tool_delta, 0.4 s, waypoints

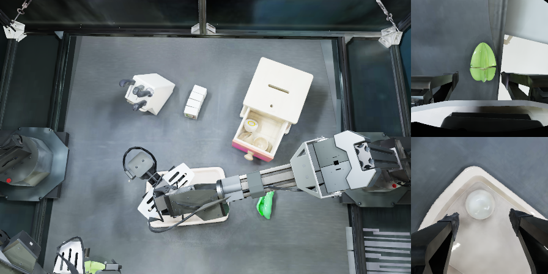R -115 848 87, -25 93 26, 71 -1 71, 53. L -295 808 -121, 1 100 -2, 0 -2 -100, 62. Camera 894, -1 97 25, 100 1 0

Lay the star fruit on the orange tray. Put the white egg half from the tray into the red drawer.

R506497495502501500499 L502504508502499501500
